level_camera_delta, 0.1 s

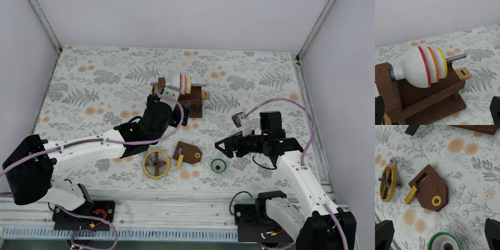R 153 818 400, -68 64 35, 70 45 56, 79. L -19 730 508, 34 32 88, 93 0 -36, 91. Camera 956, 3 87 49, 100 -3 0

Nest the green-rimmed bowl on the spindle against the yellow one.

R516523461515481482501 L500500500500500500500
